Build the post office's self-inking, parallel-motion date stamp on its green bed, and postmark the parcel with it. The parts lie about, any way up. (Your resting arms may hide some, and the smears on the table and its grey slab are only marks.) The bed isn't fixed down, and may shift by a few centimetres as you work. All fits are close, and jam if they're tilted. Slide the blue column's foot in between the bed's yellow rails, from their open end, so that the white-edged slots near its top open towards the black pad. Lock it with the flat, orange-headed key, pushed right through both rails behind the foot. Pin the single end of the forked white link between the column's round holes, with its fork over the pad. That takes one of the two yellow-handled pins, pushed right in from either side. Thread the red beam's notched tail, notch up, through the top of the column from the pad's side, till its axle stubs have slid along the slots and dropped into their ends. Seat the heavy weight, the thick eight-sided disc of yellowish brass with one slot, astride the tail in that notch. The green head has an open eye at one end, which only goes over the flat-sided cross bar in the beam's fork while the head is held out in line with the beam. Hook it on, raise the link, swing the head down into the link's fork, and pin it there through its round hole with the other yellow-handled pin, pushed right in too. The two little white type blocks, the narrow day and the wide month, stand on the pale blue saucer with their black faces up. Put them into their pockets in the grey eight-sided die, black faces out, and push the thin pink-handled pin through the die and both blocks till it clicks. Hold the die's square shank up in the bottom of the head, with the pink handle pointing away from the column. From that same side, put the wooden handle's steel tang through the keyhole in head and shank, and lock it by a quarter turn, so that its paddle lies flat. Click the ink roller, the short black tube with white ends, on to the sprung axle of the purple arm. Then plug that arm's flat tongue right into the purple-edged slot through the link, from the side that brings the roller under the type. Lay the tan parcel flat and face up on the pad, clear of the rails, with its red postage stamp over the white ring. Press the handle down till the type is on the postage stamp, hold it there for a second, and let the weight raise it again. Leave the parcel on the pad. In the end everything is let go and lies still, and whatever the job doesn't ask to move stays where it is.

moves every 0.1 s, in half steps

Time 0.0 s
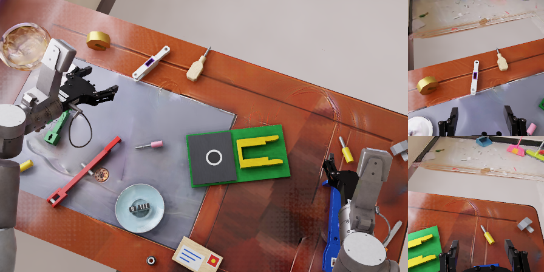C573 R577728309519557580598497479070e546723184 L447731357551558563579496439071e400721240

R500518484498500501500
R500534467496498501500
R502560444492496502469
R504574429492496502469
R503594410489496505480
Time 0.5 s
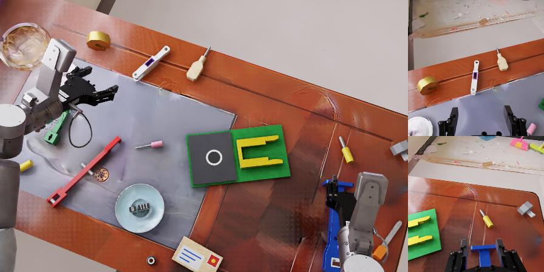C573 R577740298516559579598498482042e544719172 L447731357551558563579496439071e400721240

R502606400487496506500
R505602403486496504500
R501594411486496504500
R502572431490498503500
R500556446492498502500
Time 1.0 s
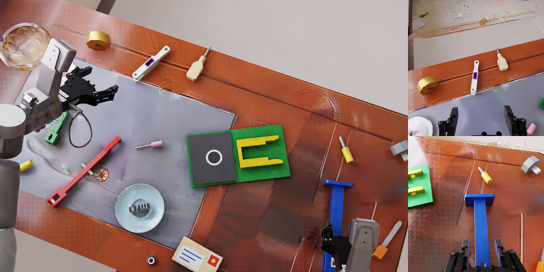C573 R578761278512566574599499485040e542711155 L447731357551558563579496439071e400721240

R501530471
R501512487
hold
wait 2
R501508512
R504516524
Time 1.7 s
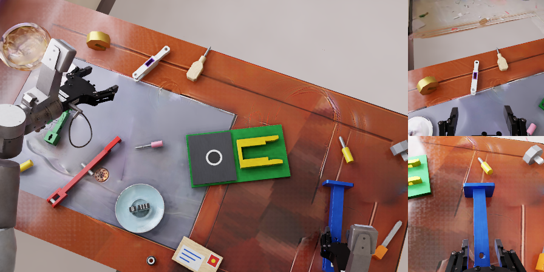C573 R578765277511567573599500485040e542710154 L447731357551558563579496439071e400721240

R504518530502498499500
R506518530
R504518524
R504514522
R503514520
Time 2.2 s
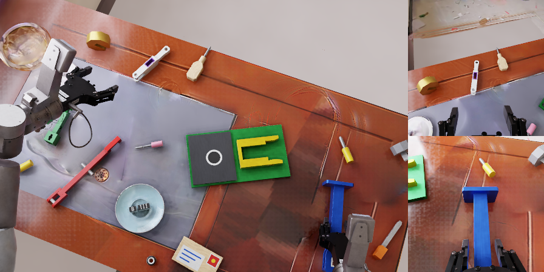C573 R579769283510567574599500486040e544714159 L447731357551558563579496439071e400721240

R503514520
R502510514
R501504510
R500502506500500500470
R499500504500500500470
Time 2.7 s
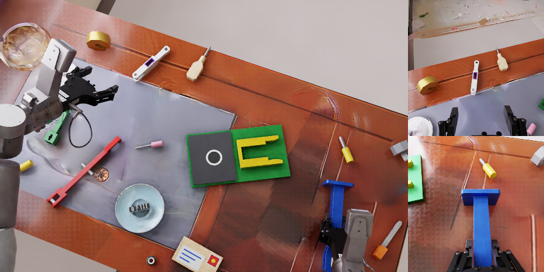C573 R579771285510567574599500486026e544715161 L447731357551558563579496439071e400721240

R499500502500500500481
R501500502500500500486
R501500502500500500486
R499500502500500500486
R498500501
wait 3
R500480500
R500460500
R499440513510490489490
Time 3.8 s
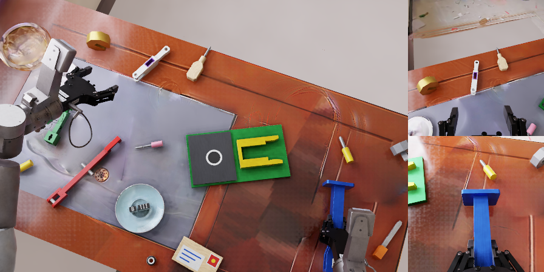C573 R579767285510567574599499487024e545714160 L447731357551558563579496439071e400721240

R495432522515480479490
R492448523517472471490
R489460528522468465490
R488470524520468466490
R487472522518470466490
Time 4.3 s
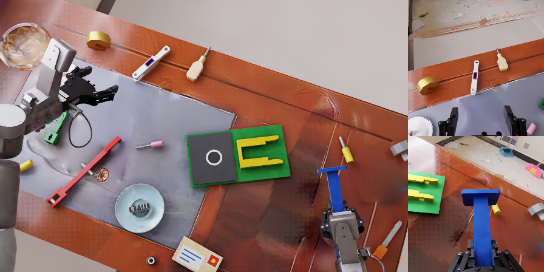C573 R576755291506550586595472510024e554710157 L447731357551558563579496439071e400721240

R488470524520470466490
R490472525520470466490
R492474525519470464490
R493470527519470464490
R491472527517470462490
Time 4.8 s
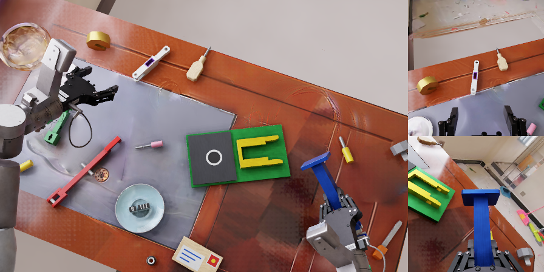C573 R573749297494535593575440528024e563707158 L447731357551558563579496439071e400721240

R493472529519470462490
R493474529519470462490
R495476526517472462490
R493476527517472462490
R493476529516472460490
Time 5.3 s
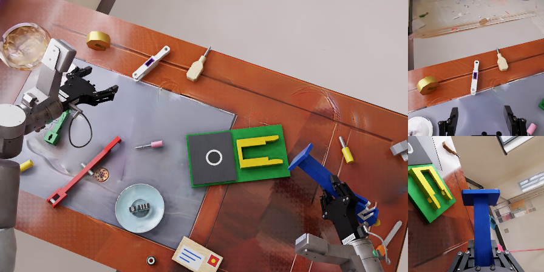C573 R569745303478526594541415533024e572705164 L447731357551558563579496439071e400721240

R495478528516472460490
R495476528516472460490
R495480528514474459490
R494480531514474459490
R494482531512474460490
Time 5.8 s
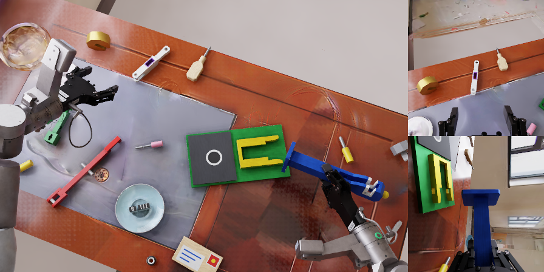C573 R566743308464527589498404529024e579703173 L447731357551558563579496439071e400721240

R496482530512476458490
R493482529512476458490
R491484529510476458490
R493486529509478456490
R494486531509478456490
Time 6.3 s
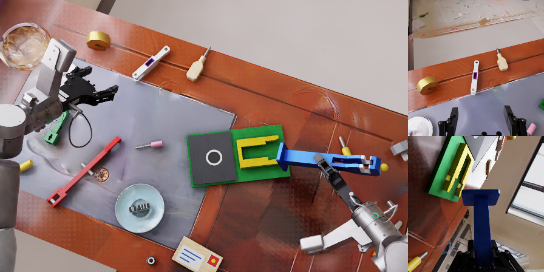C573 R564743314458538582455413518024e585701182 L447731357551558563579496439071e400721240

R491488529507478457490
R492488531507478455490
R491490529506480453490
R490488532507482455490
R489490530505482455490
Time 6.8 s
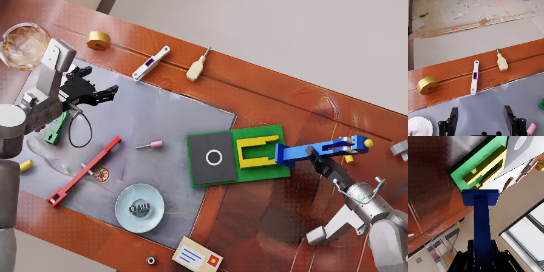C573 R562745320463554576421439504024e589699191 L447731357551558563579496439071e400721240

R489492530502484454490
R485492531502486452490
R484492533502486454490
R484494533500486454490
R486496533500488452490
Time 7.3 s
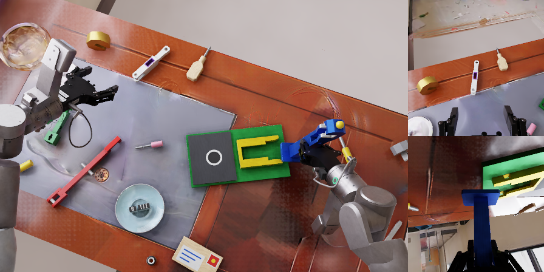C573 R560748325482569570402480494024e589698201 L447731357551558563579496439071e400721240

R483492529502490460490
R484492525501492467490
R490492517501496481490
R492488510
R500488506
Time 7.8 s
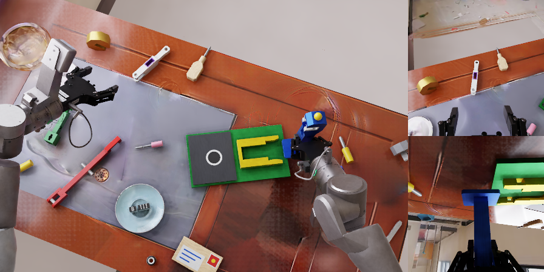C573 R558748329492572569401499490024e588699207 L447731357551558563579496439071e400721240

R502490506
R502490506
R502490506
R502490506
R502490506
R501492504
R501494504
R501496504
R502498501
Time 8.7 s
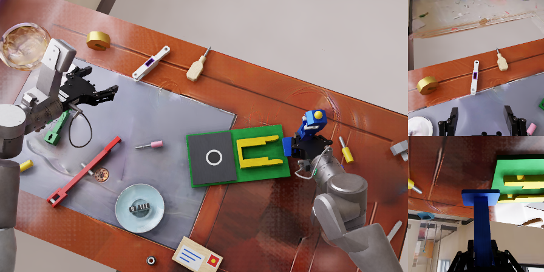C573 R558747329493571570401499490024e588699207 L447731357551558563579496439071e400721240

R501498502
hold
R500504500
R498510501500498500490
R498514501
R498514499
R498512501499500498490
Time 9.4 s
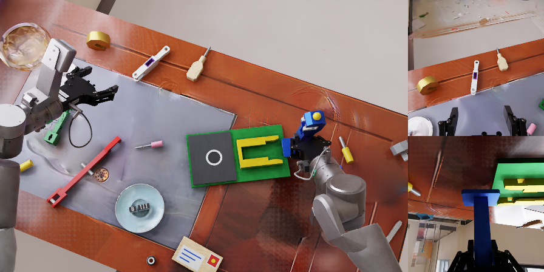C573 R558749329492571570401500489024e588699208 L447731357551558563579496439071e400721240

R496514499
R494512500
R491510498
R489508499
R489504499
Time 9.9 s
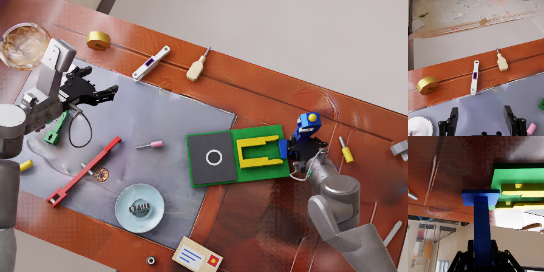C573 R556751329493571570401500489024e587700208 L447731357551558563579496439071e400721240

R489502499
R489502497
R489502497
R489502499e503496503
R487502497e503496505
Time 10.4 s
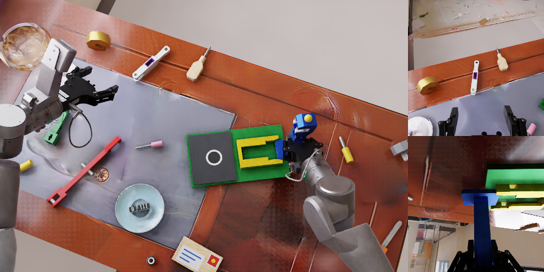C573 R554752329493572569401500489024e586700208 L447731357551558563579496439071e400721240

R487500499
R489500499
R485500500
R483502498
R481502497
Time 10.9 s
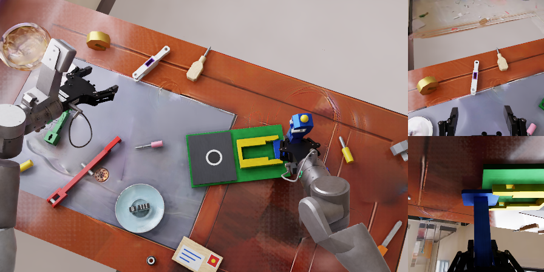C573 R552752329494571570401501490024e586700209 L447731357551558563579496439071e400721240

R479500497
R500500500500500500490
R500500500
hold
R494500500
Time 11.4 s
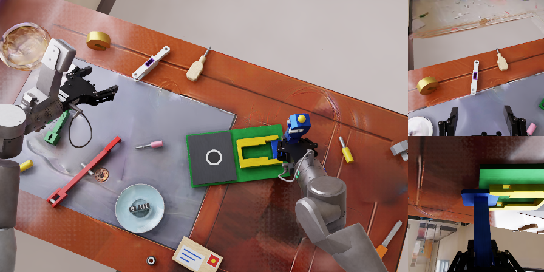C573 R551752328494571570401502490024e586701209 L447731357551558563579496439071e400721240

hold
hold
hold
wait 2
R496500499501498502490
R489500499
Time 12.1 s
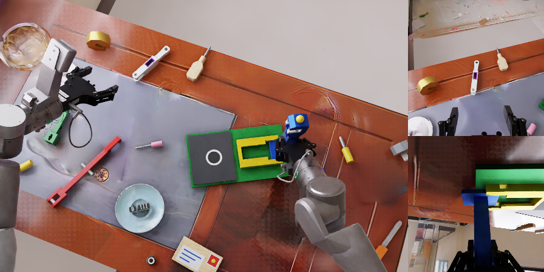C573 R550752328493571570401501489024e585701209 L447731357551558563579496439071e400721240

R491500498
R487500499
R483502498
R485502498
R485500498
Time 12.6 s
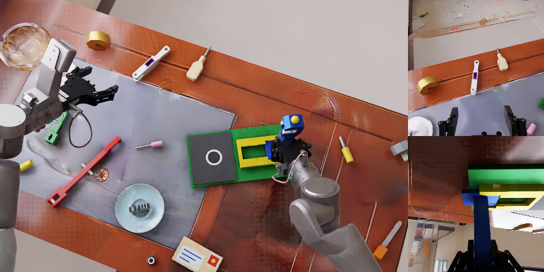C573 R547752328493571570401501489024e584702209 L447731357551558563579496439071e400721240

R485500498
R485500498
R485502498
R482502496
R482500496
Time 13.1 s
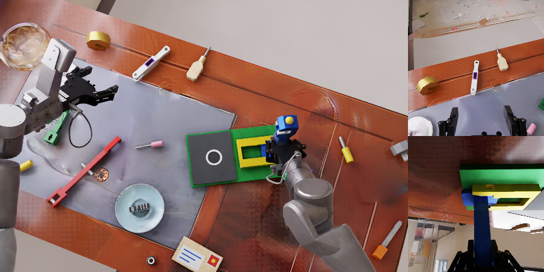C573 R544752328493571570401501489024e583703210 L447731357551558563579496439071e400721240

R485500498e502496506
R483500498e502496508
R487500497
R487500499
R483500498499498502490
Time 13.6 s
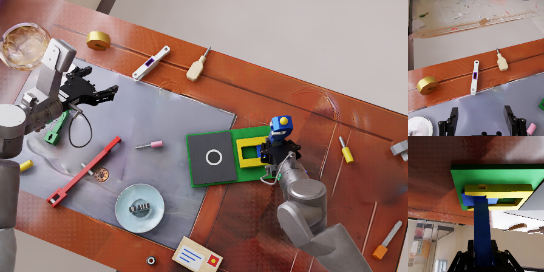C573 R541752327493571570401501489024e583703211 L447731357551558563579496439071e400721240

R483500498
R485500498
R482500496
R484500496
R482500496
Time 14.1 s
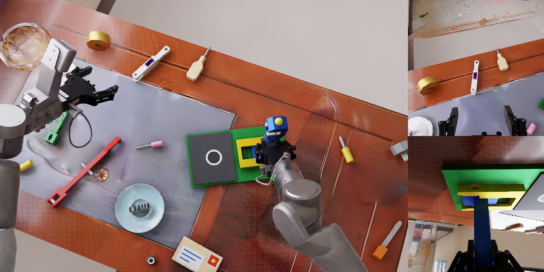C573 R539752327493571570401500489024e582704211 L447731357551558563579496439071e400721240

R500500500
R500500500500500500490
R504500501
hold
hold
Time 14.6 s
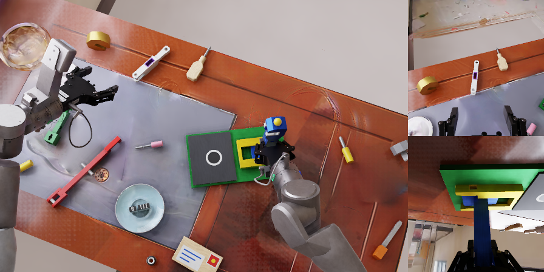C573 R539752327492571570401500489024e581704211 L447731357551558563579496439071e400721240

hold
R496500499
R489500499
R485500500
R481500499
R500500500500500500490
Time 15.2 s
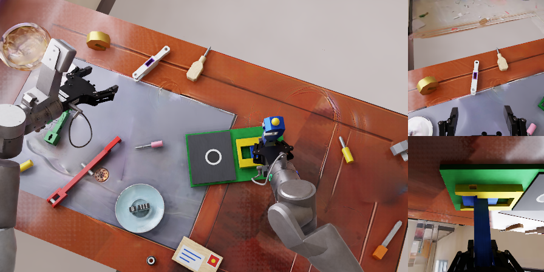C573 R538752327494571570401501490024e581705211 L447731357551558563579496439071e400721240

R500500500
hold
hold
hold
R496500499
R489500499
